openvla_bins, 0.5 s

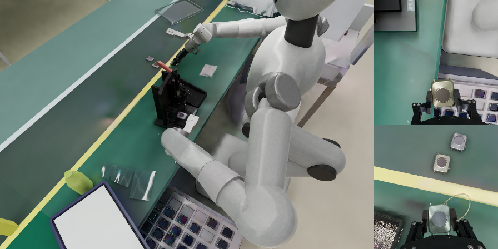R -71 -370 1239, -60 31 74, 25 -81 54, 37. L -7 135 936, 10 29 95, 94 28 -18, 37. Camera 1231, 0 -55 -83

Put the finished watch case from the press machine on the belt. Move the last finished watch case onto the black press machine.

92 95 158 129 147 154 0 121 108 142 126 150 162 0
